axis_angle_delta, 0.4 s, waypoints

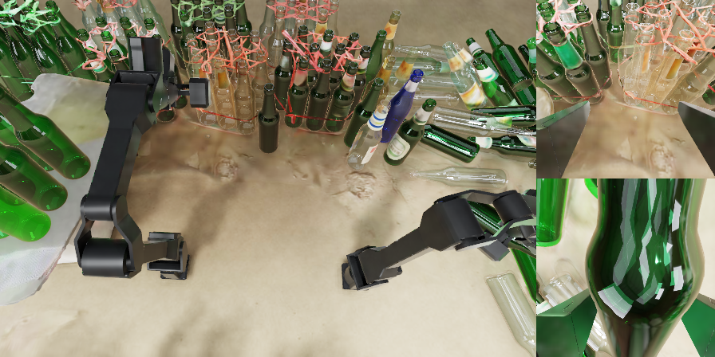R 135 -590 83, 31 -22 -92, -66 66 -38, 62. L 354 234 281, 75 1 -67, 2 -100 0, 85. Camera -174 -3 853, 47 1 -88, 5 -100 2

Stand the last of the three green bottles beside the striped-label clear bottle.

right position: -0.9 0.9 1.5; rotation: -0.65 0.12 0.75 13.4; gripper: 3.8
left position: 0.0 0.0 0.0
